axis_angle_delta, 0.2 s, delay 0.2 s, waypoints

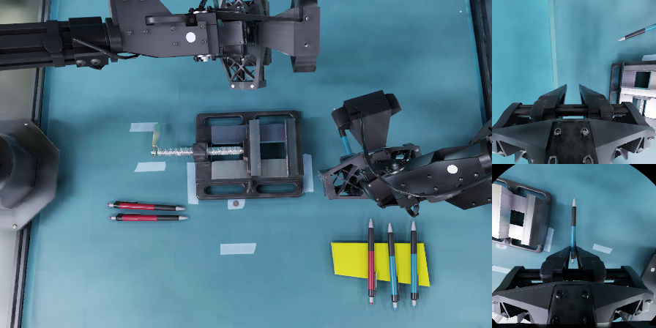R -1 -159 58, 32 8 -94, 27 -96 1, 9. L 188 -8 168, 46 -35 -82, -87 0 -49, 27. Camera -156 1 782, 22 3 -98, -1 -100 -4

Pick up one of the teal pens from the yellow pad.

right position: 0.3 0.0 0.0; rotation: 0.39 0.23 0.89 0.8; gripper: 0.0
left position: 0.0 0.0 0.0; rotation: 0.59 -0.80 0.14 0.4; gripper: 2.7
